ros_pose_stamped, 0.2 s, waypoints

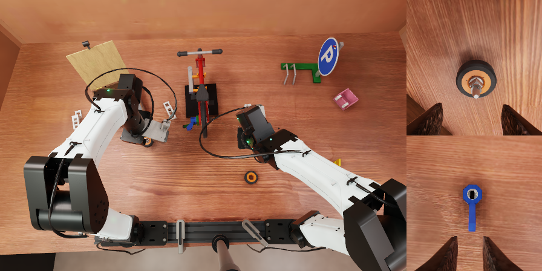R 309 -117 64, 48 1 -88, 4 -100 1, 22. L 303 233 76, 0 2 -100, -98 21 0, 50. Camera 60 23 786, 32 2 -95, -1 -100 -2
right_pose: {position: {x: 0.3085, y: -0.1174, z: 0.0643}, orientation: {x: 0.968, y: 0.022, z: 0.249, w: 0.000}}
right_gripper: {position: 0.0223}
left_pose: {position: {x: 0.3025, y: 0.2334, z: 0.0758}, orientation: {x: -0.627, y: 0.779, z: 0.007, w: 0.007}}
left_gripper: {position: 0.0496}

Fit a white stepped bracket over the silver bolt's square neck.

right_pose: {position: {x: 0.3085, y: -0.1175, z: 0.0641}, orientation: {x: 0.968, y: 0.022, z: 0.249, w: 0.000}}
left_pose: {position: {x: 0.3076, y: 0.2713, z: 0.0799}, orientation: {x: -0.755, y: 0.655, z: -0.015, w: -0.025}}
left_gripper: {position: 0.0397}
